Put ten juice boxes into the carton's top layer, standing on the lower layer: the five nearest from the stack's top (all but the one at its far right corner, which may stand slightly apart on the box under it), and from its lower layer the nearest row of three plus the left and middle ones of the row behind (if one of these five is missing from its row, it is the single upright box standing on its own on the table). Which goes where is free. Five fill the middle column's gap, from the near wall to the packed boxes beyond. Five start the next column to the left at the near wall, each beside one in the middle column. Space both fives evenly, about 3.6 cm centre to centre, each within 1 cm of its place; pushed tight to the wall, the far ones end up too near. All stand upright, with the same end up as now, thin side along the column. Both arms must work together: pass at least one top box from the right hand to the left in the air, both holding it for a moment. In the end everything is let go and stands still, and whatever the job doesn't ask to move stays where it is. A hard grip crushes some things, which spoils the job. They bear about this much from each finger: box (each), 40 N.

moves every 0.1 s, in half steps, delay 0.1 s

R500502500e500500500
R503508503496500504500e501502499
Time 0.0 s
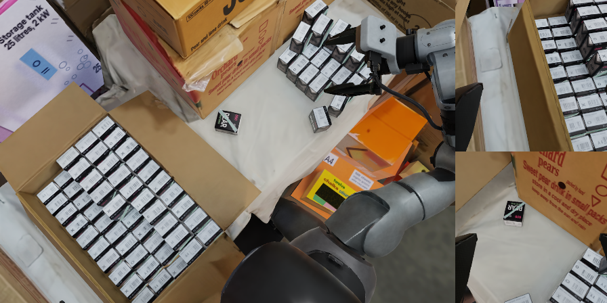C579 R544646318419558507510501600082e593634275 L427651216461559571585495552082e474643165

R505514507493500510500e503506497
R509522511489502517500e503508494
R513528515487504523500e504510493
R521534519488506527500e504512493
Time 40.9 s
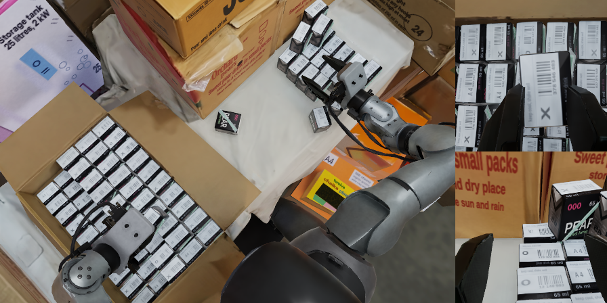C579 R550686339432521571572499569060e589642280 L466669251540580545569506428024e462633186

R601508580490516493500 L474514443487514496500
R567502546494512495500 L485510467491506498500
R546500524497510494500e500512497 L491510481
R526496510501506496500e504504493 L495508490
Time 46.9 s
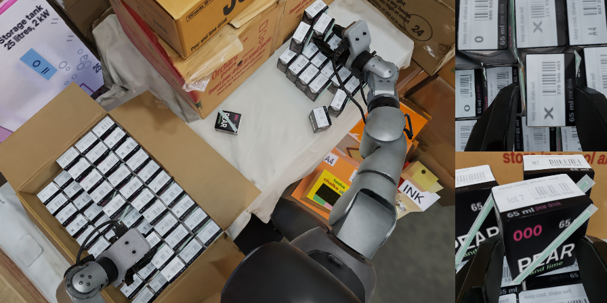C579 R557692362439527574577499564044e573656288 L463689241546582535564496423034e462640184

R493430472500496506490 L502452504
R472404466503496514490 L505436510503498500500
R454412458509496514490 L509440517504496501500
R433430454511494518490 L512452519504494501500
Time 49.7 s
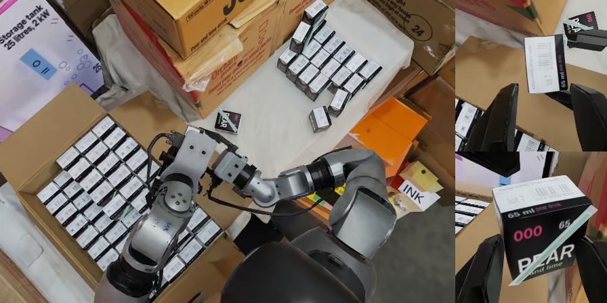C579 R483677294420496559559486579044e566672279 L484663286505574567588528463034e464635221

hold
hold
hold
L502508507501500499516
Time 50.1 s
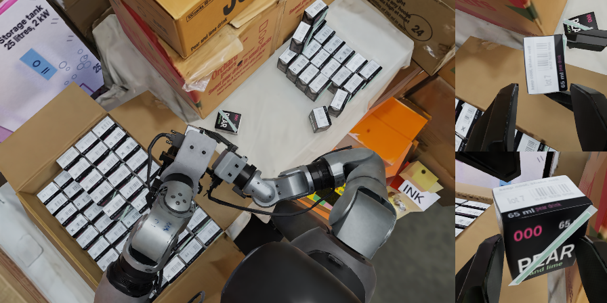C579 R483676294420496559559486579043e566672279 L484663286505574568588528463034e464635221

L502518515500498497516
L502528524500496497508
L500532527
L498528523
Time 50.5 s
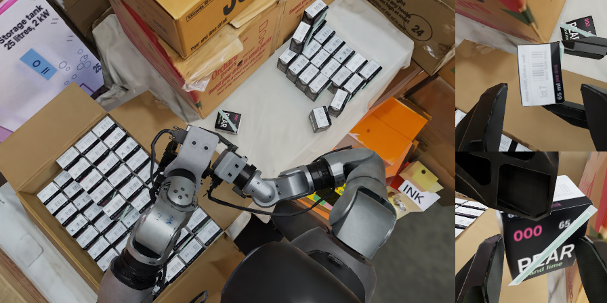C579 R483676294420496559559486579043e566672279 L486666289506574567589527463049e465637222

L498524517500496500500
L496516510
L497508506
L496504502
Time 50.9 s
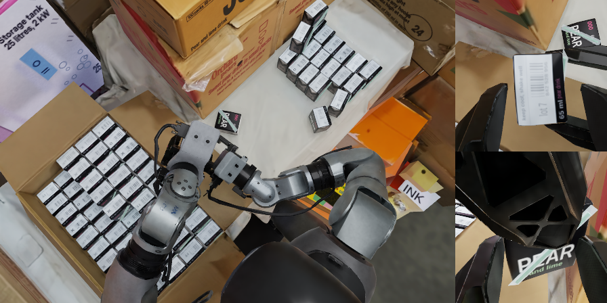C579 R483676294420496559559486579043e566672279 L486669292506574567590526464049e466638224

L499504501
hold
L497504500
hold
hold
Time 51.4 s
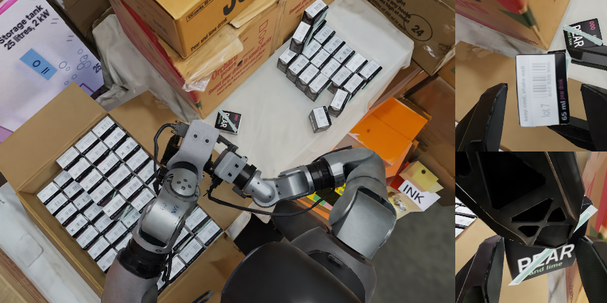C579 R483676294420496559559486579043e566672279 L486669292505574567590526464049e466638224

hold
hold
L500500500500500500469
L499500499500500500469
L500500500500500500482
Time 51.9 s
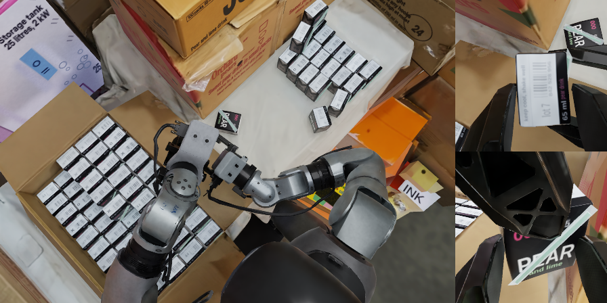C579 R483676294419496559559486579043e566672279 L485669292505574568590527465031e466639224

L501500499500500500494
L503500500500500500495
L504500498500502500495
L501500499500500500495
L503500500500500500505
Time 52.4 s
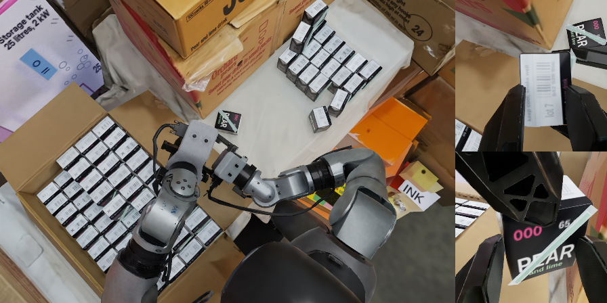C579 R483676294419496559559486580043e566672279 L485669292504573568590527465024e466639224

hold
hold
hold
hold
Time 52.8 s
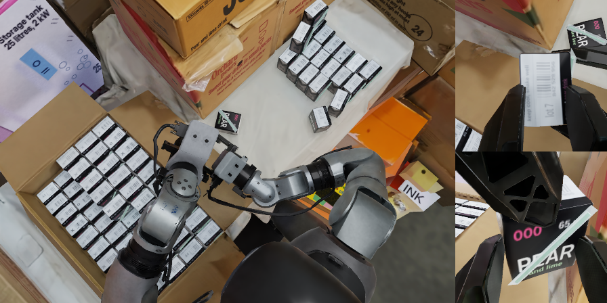C579 R483676294419496559559486580043e566672279 L485669292504573568590528466024e466639224

R500502500501502499519
R500502500501502499519
R499502499501500499512
hold
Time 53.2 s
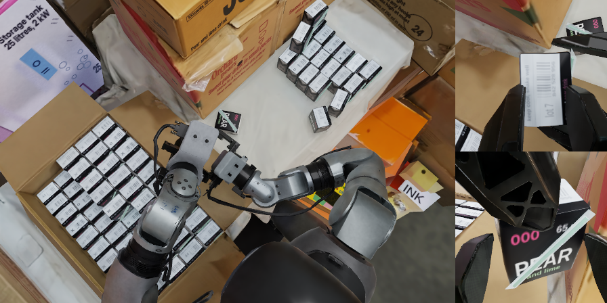C579 R483676294420496560560486579060e566672279 L485670292504574568590527465024e466639224

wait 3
R521502489
R542504479
R572504487497500500500 L491496489499504499500
R586500501493500502500 L484494479496506499500
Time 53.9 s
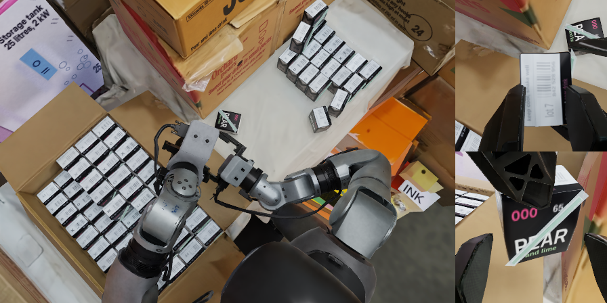C579 R488678292420498559559484579060e570669279 L485670292505574567590526465024e466638223

R605502543489502500500 L464492453490514499500
R612500576484502499500 L448492433487520499500
R615506606480504498500 L437496418483522498500
R611504619480504498500e539400508 L446500417483526498500
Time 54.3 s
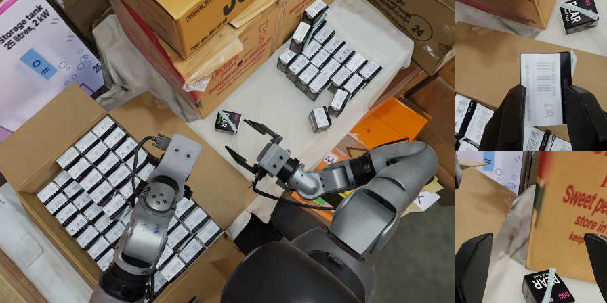C579 R508681300420506559558485580060e584655280 L478668282513577562588521456024e462635215

R611504627482506499500e520422505 L447506419481528496500
R614502633483508498500 L443510417481528496500
R617502636484508496500 L443514417481528496500
R623504635486510495500 L439516416480526498500
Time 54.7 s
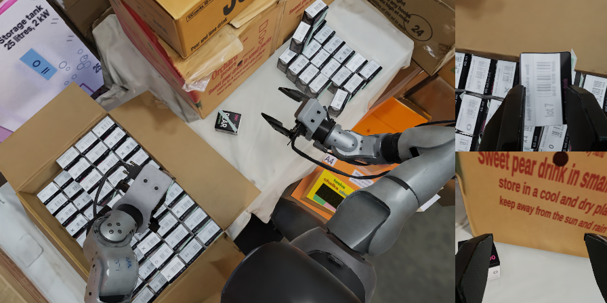C579 R526684319420518557556493582060e588641282 L469668268525582551580512441024e460631201

R630508636487512491500 L437518415480524498500
R634510638488512489500 L436520413480524498500
R615508614488510489500 L445518427484520496500
R601506591490512490500 L457514441487516499500
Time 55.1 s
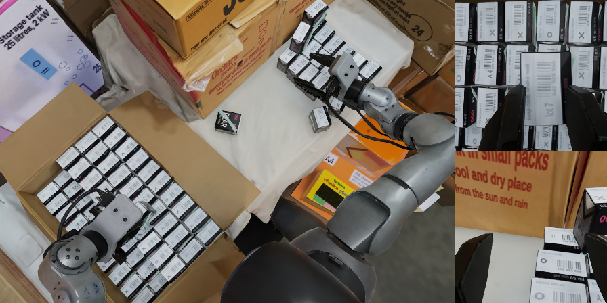C579 R545687340421527555557499582060e587642283 L459670253534586538570503429024e460630193

R569502553494510492500 L475510466493506499500
R546498529500510494500 L485506481
R529494513501506496500 L494506492
R519492512503506497500 L493506493
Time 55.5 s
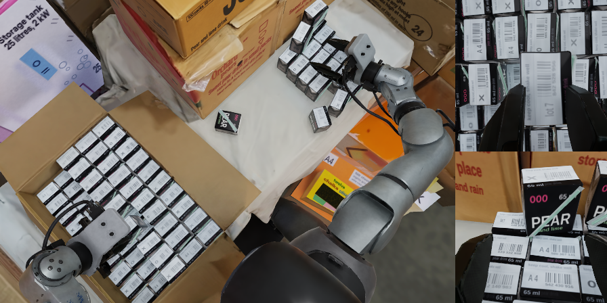C579 R553689347423532555559501581060e584647284 L455671248537587533566501425024e460631192

R517490511503506497500 L494506495
R516490512504506498500 L494506495
R512490511 L496504496
R509492508 L497502497
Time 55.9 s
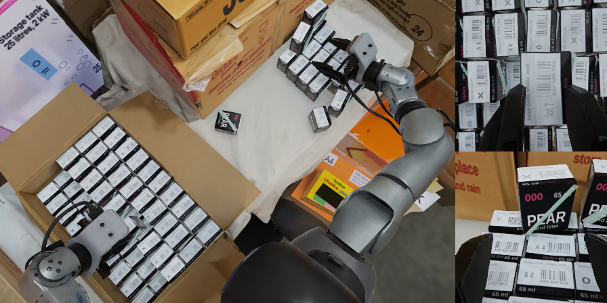C579 R554688348424532557560501580060e584646284 L455671248537587533566500425024e460631191

R504496504
hold
hold
hold
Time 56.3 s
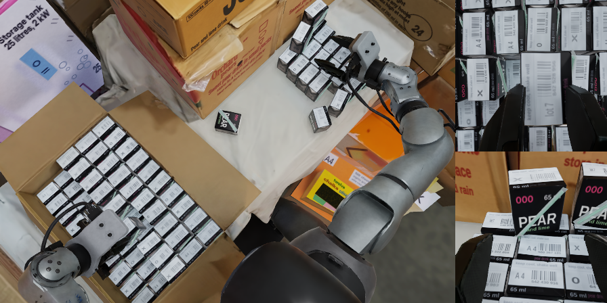C579 R555688349425532558561500579060e584647284 L455671248536587532567500426024e460631191

hold
R494506503 L500512500
R488510508 L500524500
R481522512 L501540501
R478532512 L502550504
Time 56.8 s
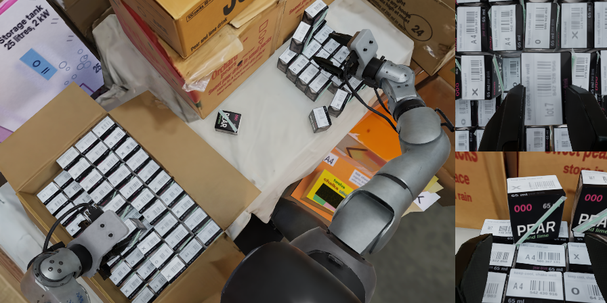C579 R553687350424530558561499579060e583648285 L454674247537587532568499426024e460632191

R477534516 L506552505500504500500
R475530518497500494500 L509550508499504499500
R477526516497500494500 L507540507
R478522515496498496500 L507532504
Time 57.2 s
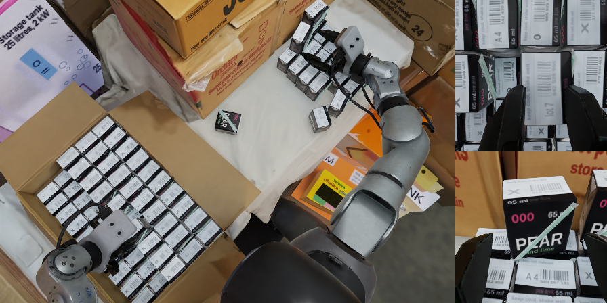C579 R548691354425529559561499579060e577653288 L456684247538587530567497426024e460636192

R482516511496498496500 L506524503
R486514509497500494500 L506520503
R490514502497498494500 L506516503
R487508505 L504512504
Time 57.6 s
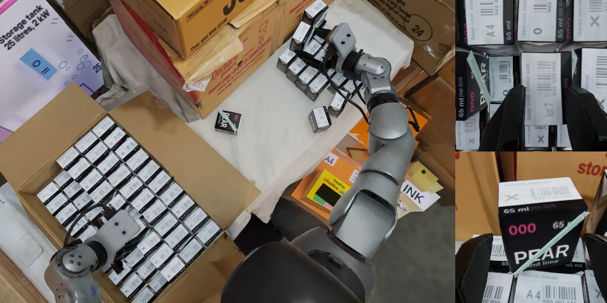C579 R545692357425530558561499579060e573655289 L456688247538588530567497426024e460638192

R494510500 L504506504
R494508497 L504502504
R496508496 L503500503
R493506496
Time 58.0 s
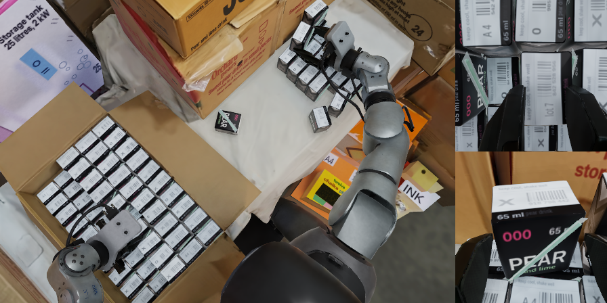C579 R545693358425531559562499579060e571656290 L456689247538588530567497426024e460638192

R493506496
R493506496 L503500503
R494504497
R497504497
hold
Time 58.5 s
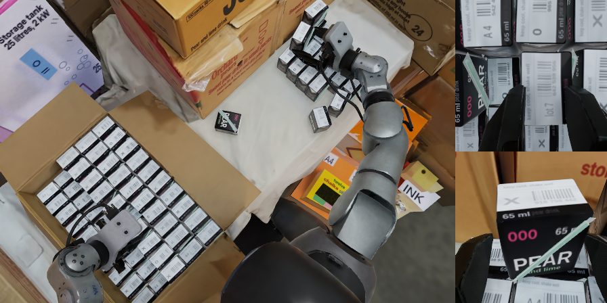C579 R544693357425532558561499579060e571656290 L456689247538587531567497426024e460638192

hold
hold
R500500500500500500475 L501500501500500500514
R500500500500500500475 L501500501500500500510
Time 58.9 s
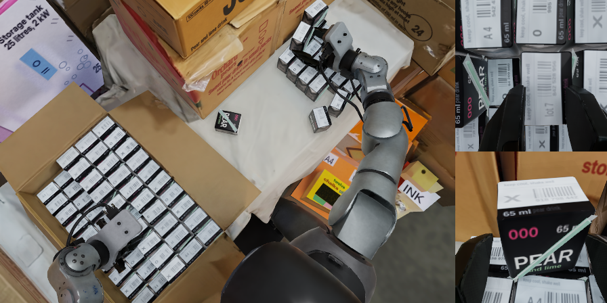C579 R544694357425532558561499579055e571656290 L456689248538587531566498425026e460638192

R500500500500500500486 L500500500500500500505
R500500500500500500494
R500498500500500500494
R500498500500500500494
R505480494500500500504 L499486499
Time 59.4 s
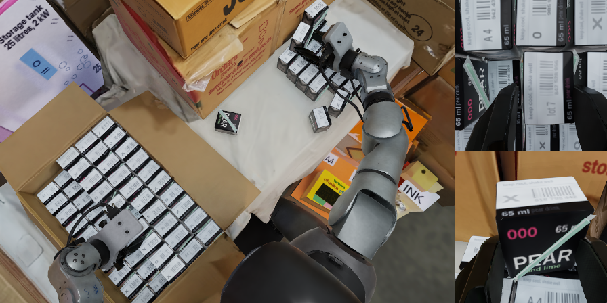C579 R544694357425532558561499580042e572656290 L457689248538587531566498425034e460638192

R512462490 L499472499
R501446479 L502450504
R479434475505500513500 L505434510501496501500
R453440457509498514500 L512436517504494501500
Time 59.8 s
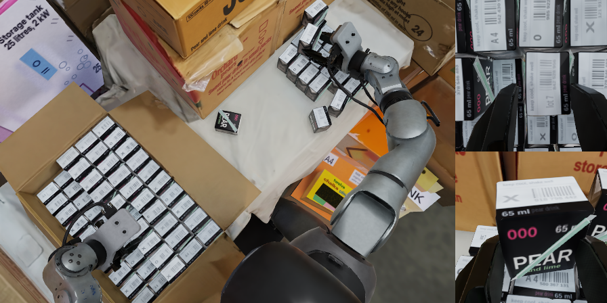C579 R548690354426536557561498579042e579648288 L456684248536588530566499425034e460636192

R433446443512498517500 L518450519506494500500
R401454422516498518500 L528462531508494500500
R380462408518498519500 L531466543511492502500
R370468393519496518500e503498497 L543468559514488505500
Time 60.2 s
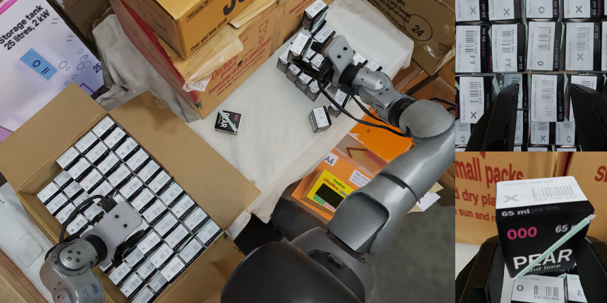C579 R538683343425529560561497579042e584638286 L459675252534587535569502427034e460632193

R375476387518496513500e503522497 L551470569517486508500
R377476389519496512500 L557472574519484506500
R375474387519494512500 L555472576519484506500
R382482383519494509500 L552470576520482508500
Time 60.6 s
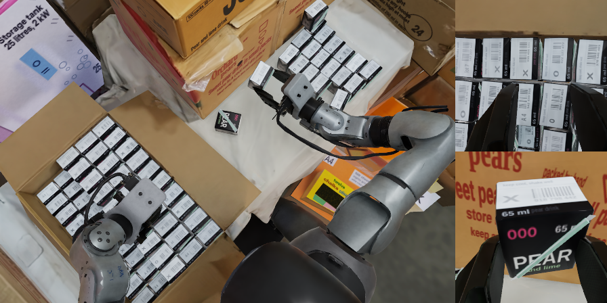C579 R516680325423517562562494579042e583642286 L469671265527585546573513433034e460631199

R386486381517494508500 L551468574519482509500
R388486383519496506500 L550468573519482509500
R391486385519496506500 L550468573519482509500
R413486406519496504500 L535472559516482506500e519516564
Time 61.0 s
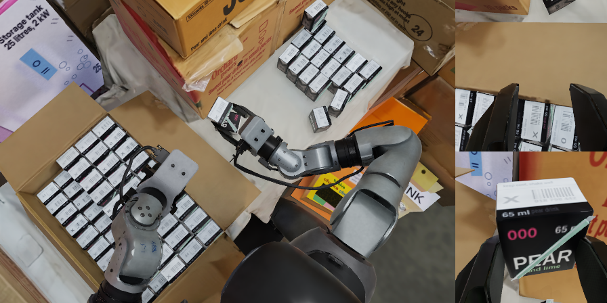C579 R494678306421507561561491579042e575658286 L479667279518580557577524441034e461631211

R435488426514498502500 L526476546514486505500e519512550
R467490459510500501500 L505482527509490502500
R488490481506500503500 L498490511504494501500
R500488494 L496492504
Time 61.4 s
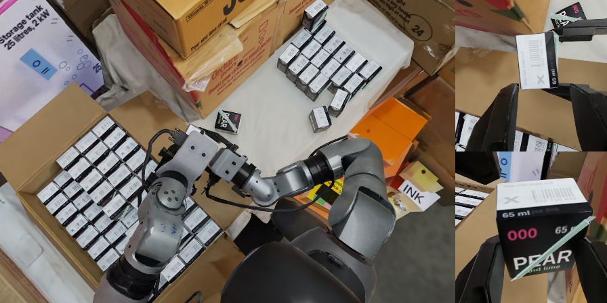C579 R483678295420503560559485579042e564669284 L484664286513576563580530448034e464633219

R497484494502498507500 L499494501
R498484496502498507500 L500496503
R497484494500498508500 L500494503
R497486494499498507500e502506491 L500496503
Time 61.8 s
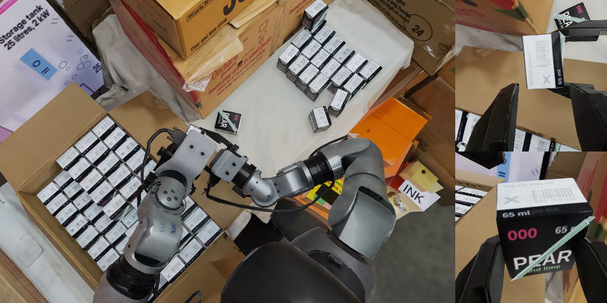C579 R484678295420502560559484579042e564669283 L484663286512576564580530449034e464633220

R498490496
R500492500
R499496501
hold
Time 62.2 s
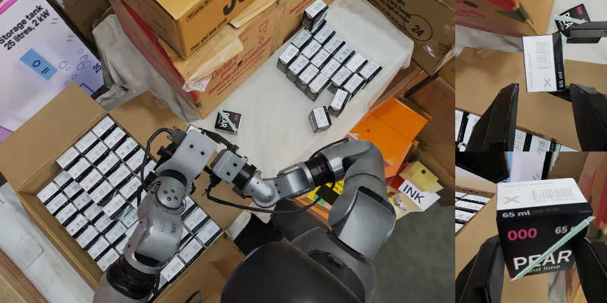C579 R483676294420501560559486579042e564670283 L484663286512576564581530449034e464633220

hold
hold
L502508507500500500516
L505518515500498500516
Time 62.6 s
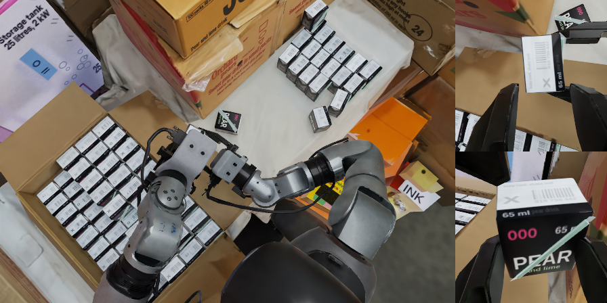C579 R483676294420501560559486580042e564670283 L484663287512576564581530449037e464633220

L504528522500498500509
L500536524500496500500
L498530523
L499524518500496500500
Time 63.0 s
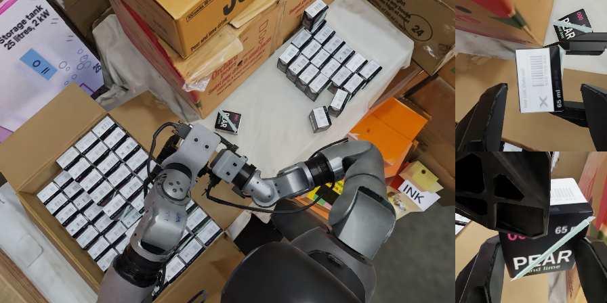C579 R483676294420501560559486580042e564670283 L486667290513576564581529449049e465636223

L496514510
L494510503
L496506499
L497506500
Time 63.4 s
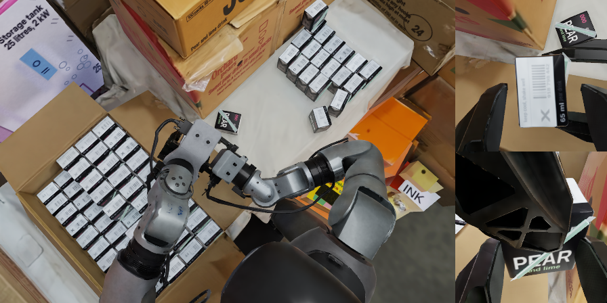C579 R483676294420501560559486579042e564670283 L486669292512575564582529451049e466637224

L496506499
L496506499
hold
hold
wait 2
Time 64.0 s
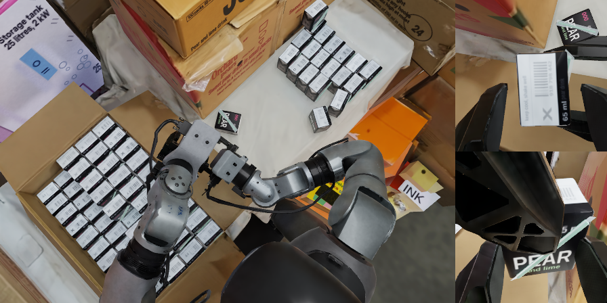C579 R483676294420501560559486579042e564670283 L485670292511576564582529451049e466637224

hold
L500500500500500500469
L500500500500500500469
L500500500500500500482
L503500500500500500493
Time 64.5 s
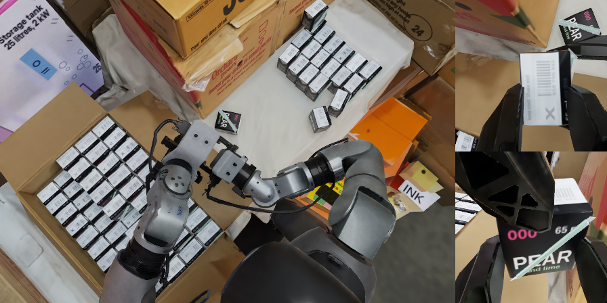C579 R483676294420501560559486580042e564670283 L485670292511576565582530451025e466637224

L503500500500500500494
L503500500499502499495
L503500500499502499495
L503500500500500500505
hold
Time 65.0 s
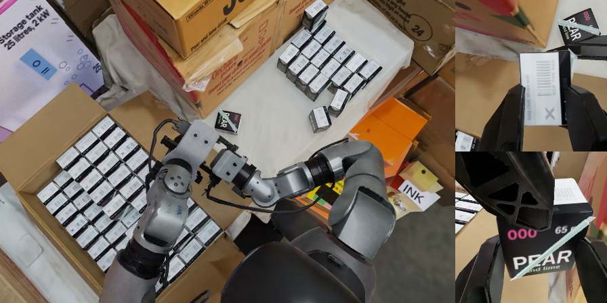C579 R483676294420501560559486580042e564670283 L485670292511576564582529451024e466637224

hold
hold
hold
R500500500500502500517
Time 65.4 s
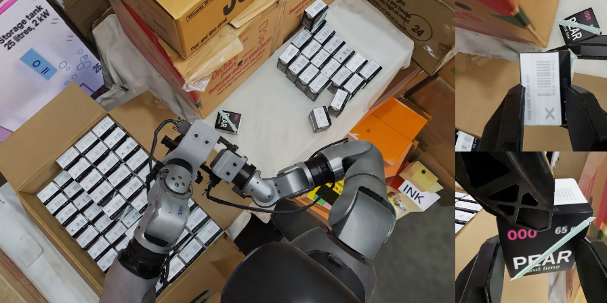C579 R483676294420501560559486579041e564670282 L485670292510576565582530451024e466637224

R501500499500502500517
R500500500501500499510
hold
hold
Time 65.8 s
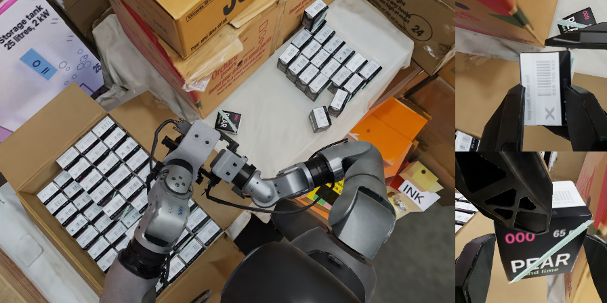C579 R483676294420501561560486579057e564670282 L485670292511576564582530451024e466637224

hold
R522500485
R546502474
R594506475494502497500 L491496492497502500500
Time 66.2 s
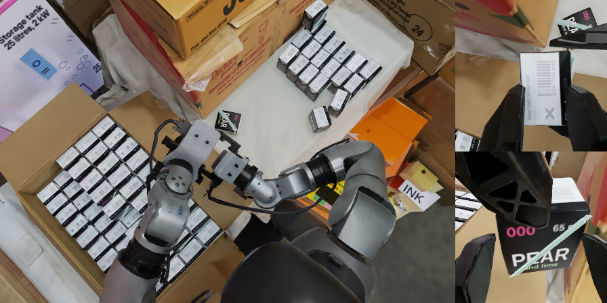C579 R486677293420502560559485579057e567668282 L485670292511576564582530451024e466637224

R627508481490504496500 L484496485496504499500
R646510499484506496500 L467492464491508498500
R643510513480508498500 L451494450489512498500
R643512528479510499500 L442494439487514496500
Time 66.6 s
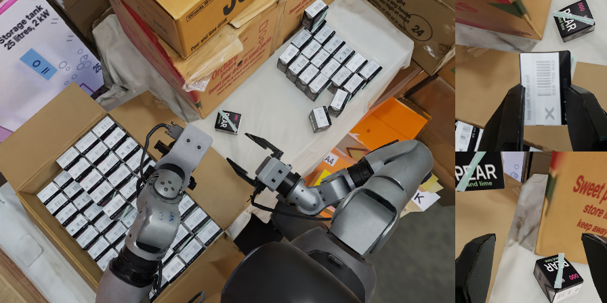C579 R509681291423512562561485578057e583656280 L481669288515578561582526448024e464635220

R644516535479510497500 L447498437486516495500
R649520539477510495500e522418491 L447502437486516495500
R650524541479510494500e516442485 L445504438484516496500
R653526546480514492500 L442508439484516496500
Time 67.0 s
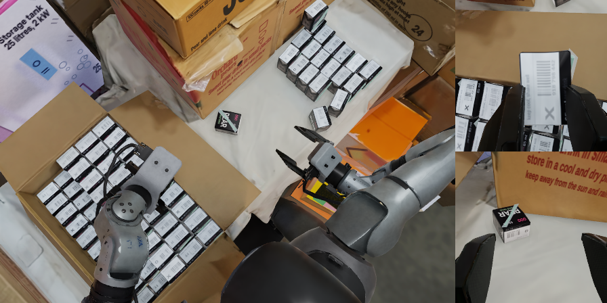C579 R535685297427524564564493576057e590638280 L471668276523582553578518440024e461631208

R655526548480512489500 L439510436484514496500
R662534552480512487500 L438512434484514496500
R668540560484512485500 L438514434483514495500
R669542580492512485500 L438516434484514494500
